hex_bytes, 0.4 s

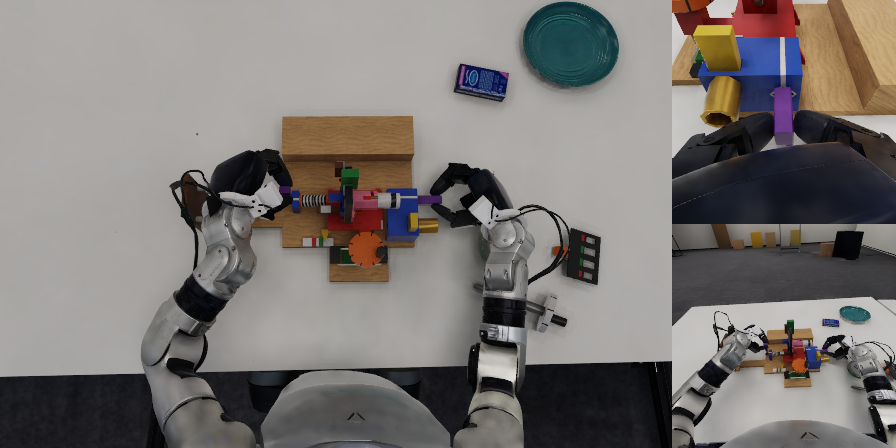R 168 795 220, -86 51 2, 2 0 100, 13, tips -19 70 118, -18 99 118, -53 46 56. L -80 741 220, 61 80 -2, 1 2 100, 12, tips 6 74 122, 11 101 120, 51 52 62. Camera 832, 0 98 22, 100 0 0

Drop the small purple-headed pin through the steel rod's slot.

800800800800800800FFF80080080080080080080080080081880482B7FC7F380DFFF800800800800800800800800800
